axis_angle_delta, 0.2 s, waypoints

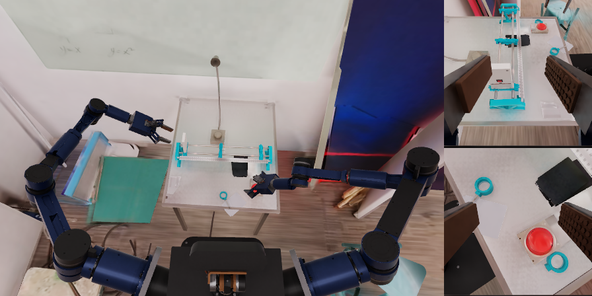R 403 -121 128, 31 47 -82, 84 -54 1, 74. L 577 257 277, -4 -80 -60, -100 5 0, 55. Camera -89 18 1334, 50 0 -87, 1 -100 1

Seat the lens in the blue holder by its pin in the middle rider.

right position: 0.0 0.0 0.0; gripper: 7.5
left position: -1.1 0.1 0.2; rotation: 0.02 0.95 -0.31 0.5; gripper: 5.6
